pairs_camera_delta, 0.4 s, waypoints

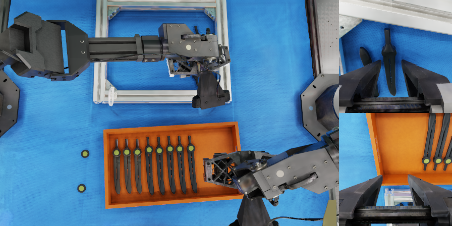R 138 111 660, -4 7 100, -100 4 -4, 38. L 64 -125 814, -8 4 100, -97 20 -9, 29. Camera 787, 4 -19 -98

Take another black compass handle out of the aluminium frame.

R: position x=+0 y=+0 z=-1 rotation rx=-0.1 ry=+0.0 rz=+0.0 grip=+1 | L: position x=+1 y=+1 z=+3 rotation rx=+0.1 ry=+0.3 rz=-0.8 grip=-1
